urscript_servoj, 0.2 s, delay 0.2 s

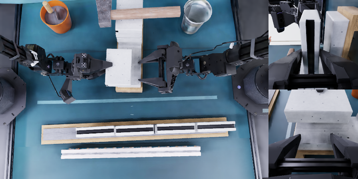R joints -12 13 56 -13 -49 6, 57 -43 89, 4 94 -34, 100 -4 -1, 54. L joints 22 23 59 25 -83 87, 70 63 109, -5 -100 -1, 0 1 -100, 30. Camera -156 -11 847, 20 -1 -98, -4 -100 0
servoj([-0.2012, 0.2186, 0.9767, -0.2191, -0.8509, 0.1120]) # right
rq_move(50) # right
servoj([0.3885, 0.4079, 1.0384, 0.4406, -1.4532, 1.5206]) # left
rq_move(142) # left

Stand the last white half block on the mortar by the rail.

servoj([-0.2019, 0.2183, 0.9773, -0.2195, -0.8516, 0.1098]) # right
rq_move(49) # right
servoj([0.3897, 0.3973, 1.0420, 0.4400, -1.4523, 1.5159]) # left
rq_move(185) # left
